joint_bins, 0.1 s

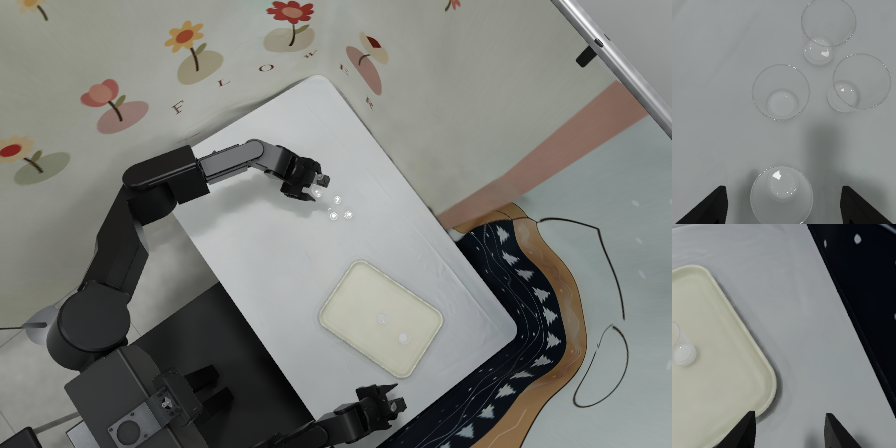R joints 3 3 -7 -117 -1 -10 64, 395 -285 90, 75 -18 -64, -26 -96 -3, 35. L joints 46 -40 -48 62 49 -44 -47, 539 256 56, 31 -45 -83, -83 -56 -1, 59. Camera 389 -47 1421, 10 14 -99, 81 -59 0

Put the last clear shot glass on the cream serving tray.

128 128 128 128 128 128 128 92 128 129 128 126 126 127 131 152
